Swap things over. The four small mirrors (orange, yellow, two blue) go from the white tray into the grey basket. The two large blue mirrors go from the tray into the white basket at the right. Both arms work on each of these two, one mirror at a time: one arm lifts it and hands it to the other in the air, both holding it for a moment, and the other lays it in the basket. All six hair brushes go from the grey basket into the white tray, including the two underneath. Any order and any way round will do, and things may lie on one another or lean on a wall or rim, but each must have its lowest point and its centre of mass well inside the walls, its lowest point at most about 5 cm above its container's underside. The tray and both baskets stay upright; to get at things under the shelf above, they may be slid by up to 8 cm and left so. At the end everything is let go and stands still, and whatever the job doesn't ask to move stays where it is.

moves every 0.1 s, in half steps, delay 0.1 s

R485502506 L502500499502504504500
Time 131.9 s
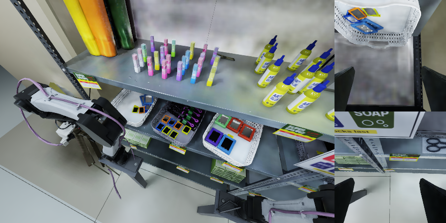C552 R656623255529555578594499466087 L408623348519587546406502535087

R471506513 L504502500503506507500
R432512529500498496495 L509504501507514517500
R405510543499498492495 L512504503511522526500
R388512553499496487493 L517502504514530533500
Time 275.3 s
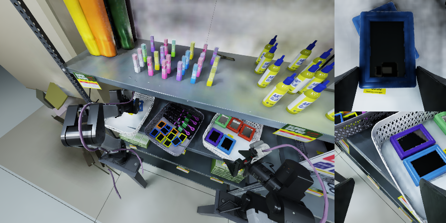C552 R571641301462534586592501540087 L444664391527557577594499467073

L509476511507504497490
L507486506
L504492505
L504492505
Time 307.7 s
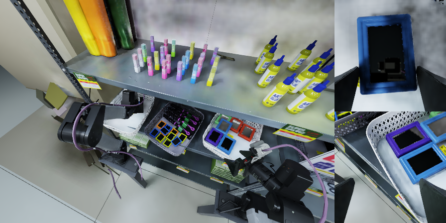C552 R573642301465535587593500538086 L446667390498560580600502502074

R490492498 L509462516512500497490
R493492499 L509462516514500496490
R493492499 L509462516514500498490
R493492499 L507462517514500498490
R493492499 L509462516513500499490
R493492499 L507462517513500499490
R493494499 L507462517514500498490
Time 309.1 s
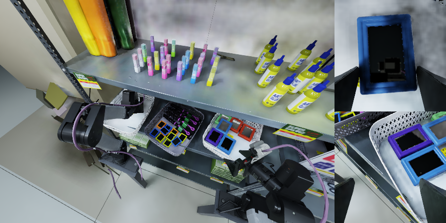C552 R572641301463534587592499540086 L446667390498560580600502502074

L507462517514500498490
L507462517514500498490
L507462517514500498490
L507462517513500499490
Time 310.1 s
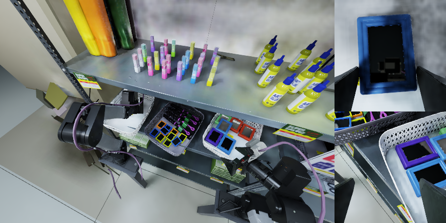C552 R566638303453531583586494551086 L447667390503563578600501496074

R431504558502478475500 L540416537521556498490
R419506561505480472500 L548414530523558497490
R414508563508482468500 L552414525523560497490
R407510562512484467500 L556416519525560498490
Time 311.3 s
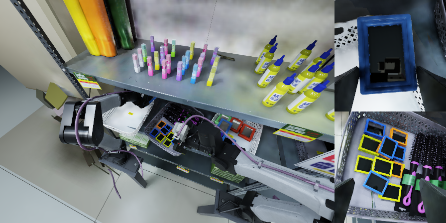C552 R510640325430542558543460581086 L465649392562552559568501427074

R491502515509504492500 L574460464527560506490
R502504510507504495500 L571462458528560505490
R501504508507504495500 L570460455531558506490
R501506506505502496500 L567458447533558505490
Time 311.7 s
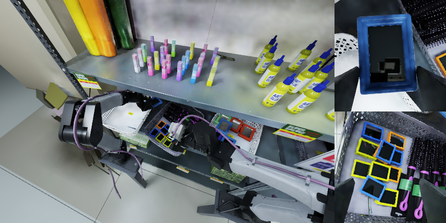C552 R508640327431542559542456580086 L475649384575552542545506411074

R501506506504502494500 L565454444535558505490
R501508506504502494500 L560450437538558503490
R501508506504502494500 L558452433540558502490
R501508506502502495500 L555456426542556502490
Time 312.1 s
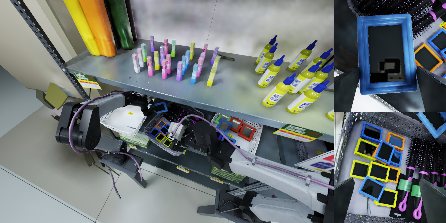C552 R508640327431541559542456579086 L483649373581554523519514403074

R500508504502504495500 L550462420539556500490
R500508504 L543472412535554500490
R502510504502504495500 L537486404531554502490
R502510504 L531494400531554502490
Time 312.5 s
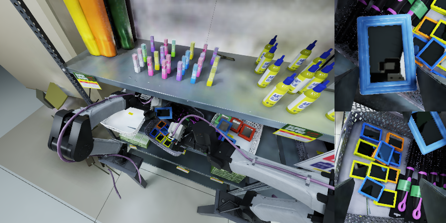C552 R508639327431541559542455579086 L490645360584554508491528404074

R502510504 L526498399530554500490
R502510504 L522498404528552499490
R502510504 L519500407528550499490
R502508504 L514500426523540499490
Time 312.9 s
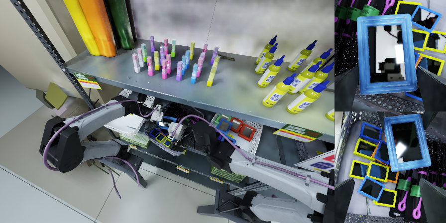C552 R508640327432542560542455579086 L494645345582556491465537414074

R502506504 L508500447519530498490
L501502471513516499490
L498502481508510499490
L499502487506506499490
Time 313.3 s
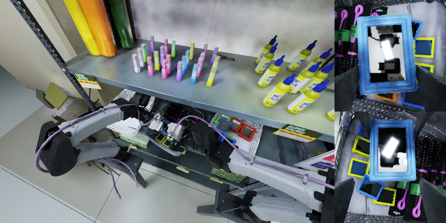C552 R509641327433543561542454578086 L495645338581557484454543422074

L499502487506506498490
L499502487504504498490
L497502488504504498490
L497500488504504498490
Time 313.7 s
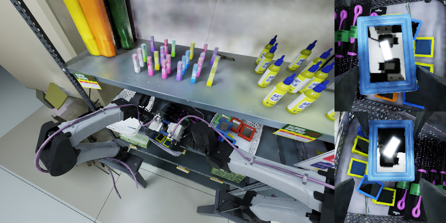C552 R509641328433542561542454578086 L495645337580557483453543423074

L500500489504504498490
L500500489504504498490
L500500489504504498490
L500500489504504498490
L500500489504504498490
L500500489504504498490
L499500492
L498500494
hold
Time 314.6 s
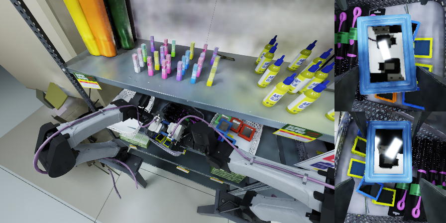C552 R508641328433542561542454578086 L495645336580557483452545424074

hold
hold
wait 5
R497504503
R495506509
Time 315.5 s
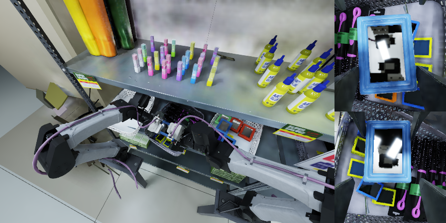C552 R508641328433542561542454578086 L495645336581557483452545425074

R491514515502500499500
R490518522504498500500
R492520523
R498526520
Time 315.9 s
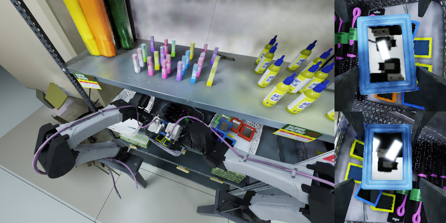C552 R506643330432541561542453577086 L495645336580557483452545425074

R500520515
R503516512
R507508510498502501500
R508504508496506502500
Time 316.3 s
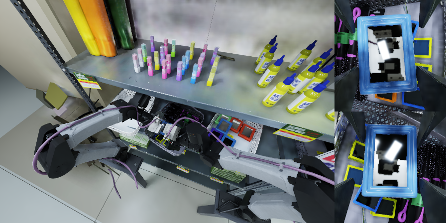C552 R505646331432541561540452578086 L495645336580557483452545425074

R509502507496506502500
R508502508496506502500
R508502508496504502500
R508502508
R508500508
R508500508
R508500508498506501500
R508500508498506501500
R508500508
R510500509496506502500
R510500509496506502500
R507500506
R508500508
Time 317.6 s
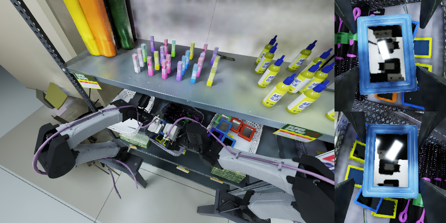C552 R504646331432541561541452578086 L495645336580557483452545425074

R508500508
R508500508
R508500508
R508500508
R507498506
R504496505
R502494504
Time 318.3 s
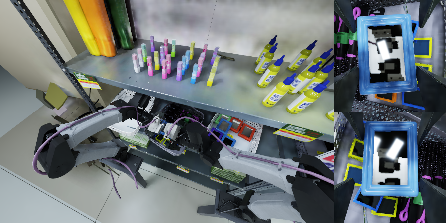C552 R505647332433542561542453578086 L495645336580557483452545425074

R500494504
R500494504
R500494504
R502496504
R501496502
R501496502503500501460
R499496503503500501460
R500498500502500499460
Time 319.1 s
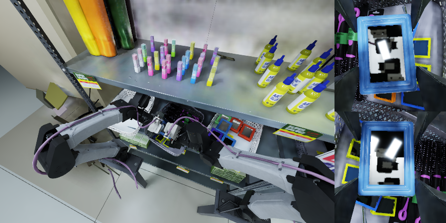C552 R506647332434542562543453578073 L495645336580557482452545425074

R498498501500498500460
R498498501500498500460
hold
hold
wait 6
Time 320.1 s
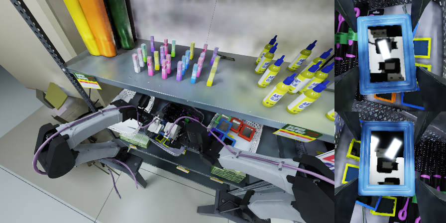C552 R506647332434542562542453578073 L495645336580557483452545424074

L501500502502500499514
L500500500502500499514
L500500500500500500512
R497498497
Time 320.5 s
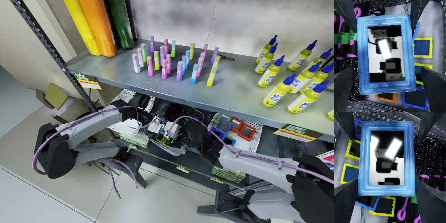C552 R506647333434542562543453577073 L495645336581557483452546425086

R496498495
R497498497
R498498496
R497498497
R497498497 L493496499
R497498497 L487490499
R498498496 L476474500
R498498496 L467454503
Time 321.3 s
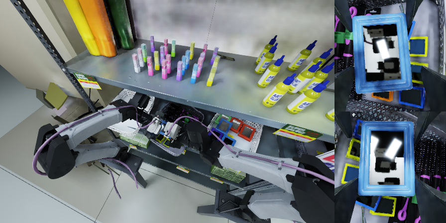C552 R505647332433542561542454578073 L493646335579558482451543424086

R509496505500508500490 L473446509506502493500
R521498513498516501490 L485448511509504492500
R541498524494530502490 L498460510509504490500
R555496531491542504490 L504468509509504492500
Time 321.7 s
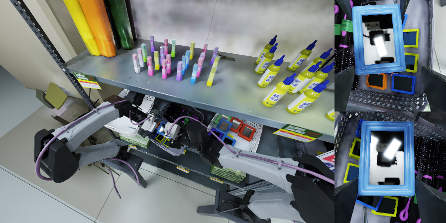C552 R506648332434544561542455579073 L487642334578559481451540423087

R565492535490550507490 L505476507508502492500
R569484538491554510490 L505476507506502493500
R571482539492558512490 L505478507504500494500
R573478538492558512490 L506478508504500494500
